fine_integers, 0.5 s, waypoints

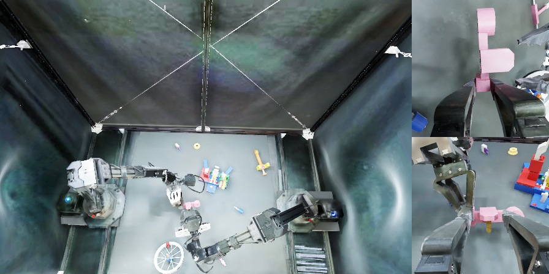R -21 57 100, 91 25 -34, 25 -97 -4, 37. L 5 94 64, -48 -38 -79, -79 -20 58, 16. Camera -202 5 1269, 43 -2 -90, 2 -100 3
-2113,5749,10001,-24160,-2748,-16922,3657,465,9421,6413,20343,-14537,-2394,1563

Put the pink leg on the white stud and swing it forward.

-1367,5513,8656,-24231,-2897,-17114,3656,525,9498,6446,20377,-14488,-2418,0
